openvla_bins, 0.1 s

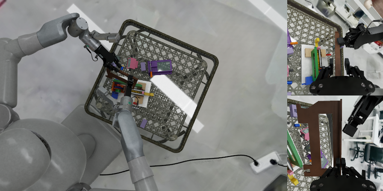R -67 -87 1216, 7 -79 61, 30 -57 -77, 3. L -127 -136 1204, 65 64 41, -30 71 -64, 26. Camera 1491, 0 -10 -99

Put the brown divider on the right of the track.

128 128 128 128 128 128 0 128 128 128 128 128 128 96
